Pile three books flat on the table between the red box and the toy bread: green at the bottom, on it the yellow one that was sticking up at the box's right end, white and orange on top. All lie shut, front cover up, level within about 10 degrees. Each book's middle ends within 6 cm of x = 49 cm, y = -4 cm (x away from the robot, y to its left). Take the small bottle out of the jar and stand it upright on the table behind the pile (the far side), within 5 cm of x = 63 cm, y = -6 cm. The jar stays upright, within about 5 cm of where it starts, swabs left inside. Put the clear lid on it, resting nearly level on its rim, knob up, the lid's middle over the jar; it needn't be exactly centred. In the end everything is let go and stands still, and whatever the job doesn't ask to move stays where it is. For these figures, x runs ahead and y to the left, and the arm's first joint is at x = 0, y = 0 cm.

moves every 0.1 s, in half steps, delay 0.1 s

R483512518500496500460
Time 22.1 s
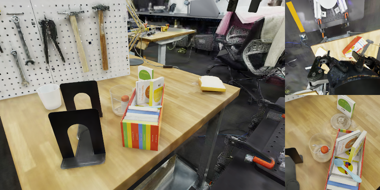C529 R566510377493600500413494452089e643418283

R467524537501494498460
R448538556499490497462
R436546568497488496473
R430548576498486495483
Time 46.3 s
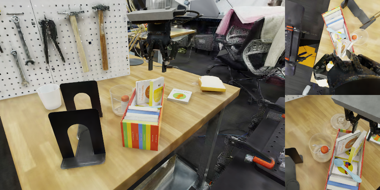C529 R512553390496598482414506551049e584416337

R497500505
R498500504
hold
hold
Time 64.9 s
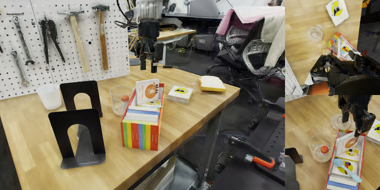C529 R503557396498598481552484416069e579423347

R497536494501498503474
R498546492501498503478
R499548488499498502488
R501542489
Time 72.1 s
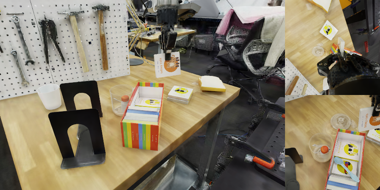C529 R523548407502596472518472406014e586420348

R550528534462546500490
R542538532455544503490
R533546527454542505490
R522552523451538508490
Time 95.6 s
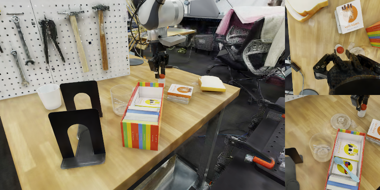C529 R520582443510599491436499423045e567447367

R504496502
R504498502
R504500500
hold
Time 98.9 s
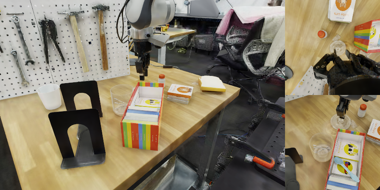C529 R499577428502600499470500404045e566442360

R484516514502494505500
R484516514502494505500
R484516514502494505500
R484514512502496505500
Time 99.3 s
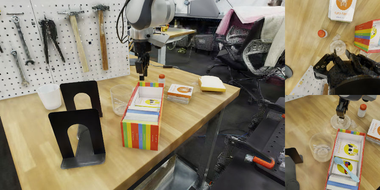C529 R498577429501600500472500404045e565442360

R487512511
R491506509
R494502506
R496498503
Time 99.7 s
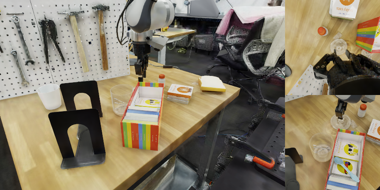C529 R497579430500600500473500404045e565444361

hold
R499498497
R502498496
R502498496
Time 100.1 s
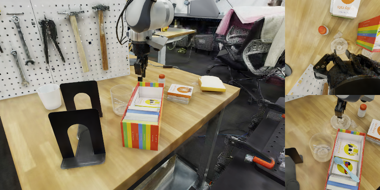C529 R497579431499600501473500404045e565444361

R502498496
R502498496
R502498496
R502498496
R502498496
R502514496
R503528495
R503538495
R501544498
R497542501
R494530503
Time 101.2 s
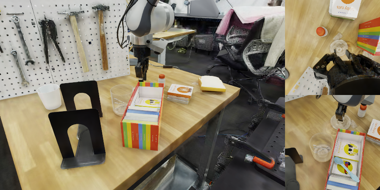C529 R498583429500600500473500404045e564446362

R491524504
R489520508
R489520508
R489524508
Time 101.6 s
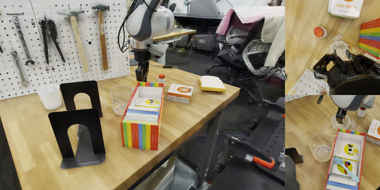C529 R498586429501600500473500404045e563448363

R489526508
R489522508
R489516508
R489510508
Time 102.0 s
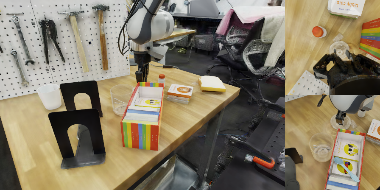C529 R498589429501600500474500404045e563449363

R489506508
R493504505
R495504504
hold
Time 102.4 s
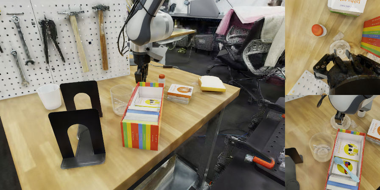C529 R497589430499600500473500404045e562450364

hold
hold
R501498498500500500460
R501498498500500500460
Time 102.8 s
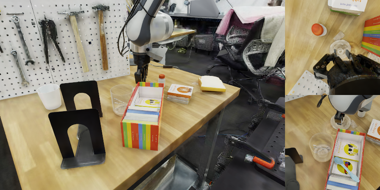C529 R497590430499600500473500404042e562451364

R501498498500500500460
R501498498500500500470
R503500499498500499474
R503500499498500499474
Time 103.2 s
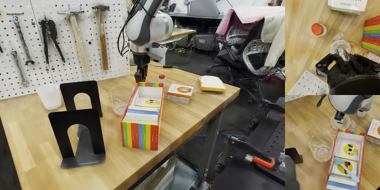C529 R497590430499600500473500404026e562451364

R503500499498500499474
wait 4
R501468498
R501438498
R501392498
R504354497
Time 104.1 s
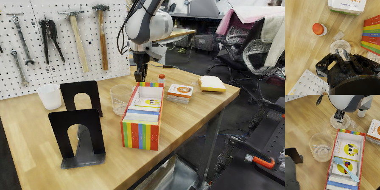C529 R496587430499600500473500404026e563449363

R507328495
R514320491
R520370488
R525424486
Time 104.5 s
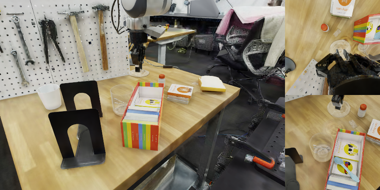C529 R493562432497600499473498404026e568439359

R530472486
R529498488503500495490
R525502491503500495490
R520496497505500496490
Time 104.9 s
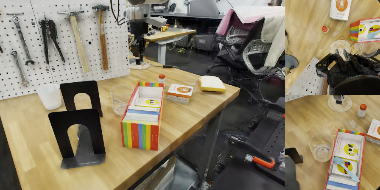C529 R495560430498600498473498404026e570435357

R512488502505500498490
R504486505
R498490504
R496496503
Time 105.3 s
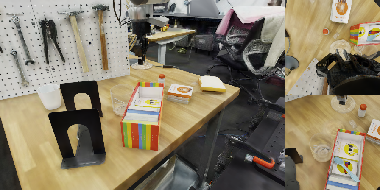C529 R497558430499600499473499404026e571434357

R496502500
R497506501
R497506501
R498504504
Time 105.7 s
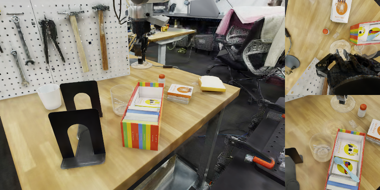C529 R497558430499600500473500404026e571433356

R498502504
R498502504
R496502503
R496502503
R496502503
R484502475
R471502448
R473502449
R470502432
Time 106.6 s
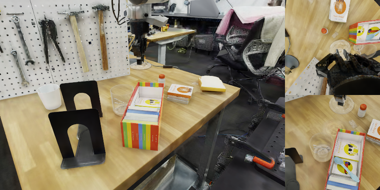C529 R494559426499600500473500404026e570433355

R472498424
R472496412
R480492426
R480488423
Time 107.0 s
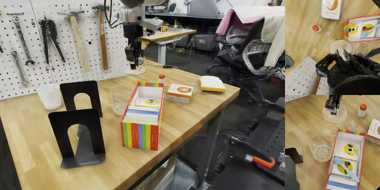C529 R489560417500600500473500404026e568433351

R480488419
R475488412
R481488424
R481490422
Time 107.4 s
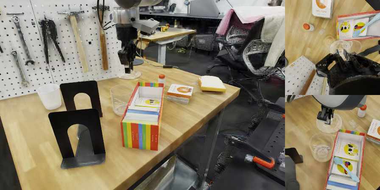C529 R483560405500600500473500404026e567431347

R483492425
R484494428
R484494432
R491492452
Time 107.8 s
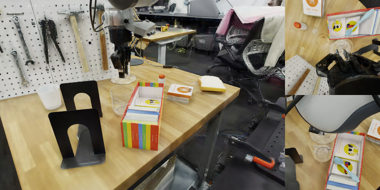C529 R479560396500600500473500404026e566430344

R499502468
R505512482
R508518486
R507520488
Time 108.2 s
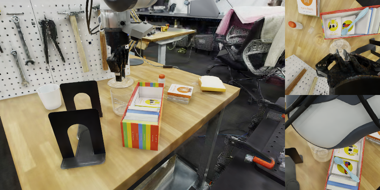C529 R478561391500600501473500404026e566430342

R502522488
R500522491
R499524493
R498526495
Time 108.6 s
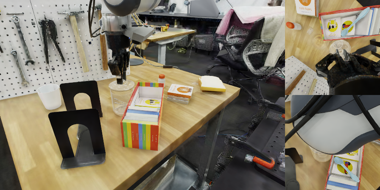C529 R478564391500600501473500404026e565431343

R498522495
R498516495
R498510495
R497504496
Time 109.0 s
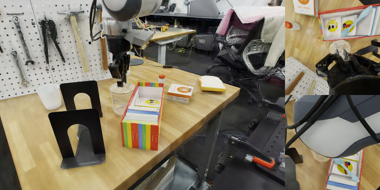C529 R479566390500600501473500404026e564432343

R497504496
R497504496
hold
hold
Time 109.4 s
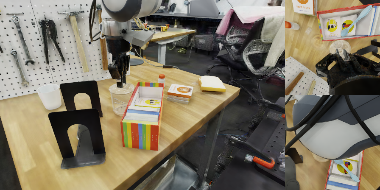C529 R478566390499600500473500404026e564432343

hold
R501502503500500500530
R502502501500500500530
R500500500500500500530
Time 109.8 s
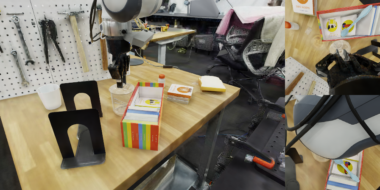C529 R478567390499600500473500404031e564432343

R500498500500500500520
R500498500500500500510
hold
hold
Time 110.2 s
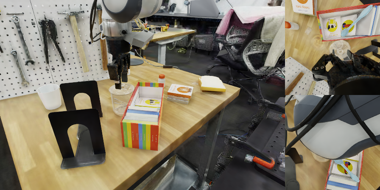C529 R478567390499600500473500404056e564432343

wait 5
R500470500
R500442500
R500398500
R506362497
R510384494
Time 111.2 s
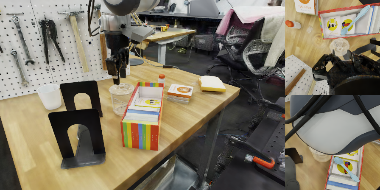C529 R477560391498600501473500404056e566430342

R514422491
R515464490
R516494491497500494500
R516504491497500494500
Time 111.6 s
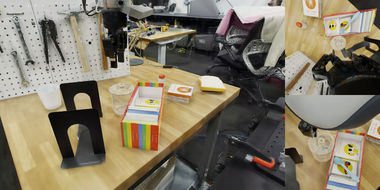C529 R476548391497600501473501404056e571425340

R514504491497500494500
R510502494
R505500496
hold
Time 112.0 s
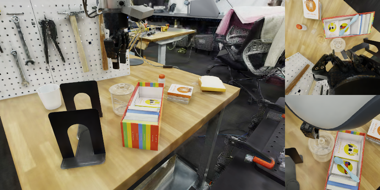C529 R478548390500600500473500404056e571425340

hold
hold
hold
hold
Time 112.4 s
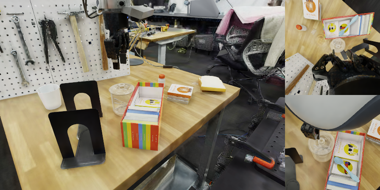C529 R478549390500600500473500404056e571425340

hold
hold
hold
hold
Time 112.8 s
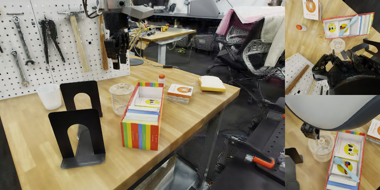C529 R478548390500600500473500404056e571425340

hold
hold
hold
hold
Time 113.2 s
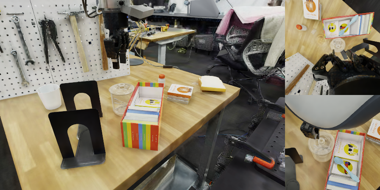C529 R478548390500600500473500404056e571425340

hold
hold
hold
hold
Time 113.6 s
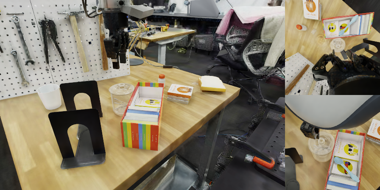C529 R478548390500600500473500404056e571425340

done
